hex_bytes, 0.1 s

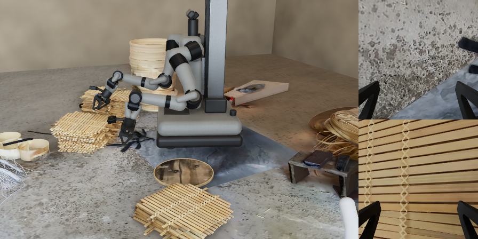R -512 718 2172, -58 79 -19, 10 31 95, 90. L -283 753 1782, -27 94 21, 3 -21 98, 90. Base. Camera 908, 0 34 94, 100 0 0

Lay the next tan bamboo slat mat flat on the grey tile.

8008008008008008000218FB90E83C7B5879815027800800800
